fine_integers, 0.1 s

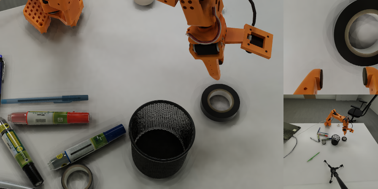R 206 234 67, 24 30 -92, 86 -50 7, 25. Camera 477 33 581, -44 12 -89, 27 96 0
20551,23437,6730,-25467,-14934,-5548,2475

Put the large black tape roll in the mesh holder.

20978,23599,5705,-25404,-14897,-5715,2432
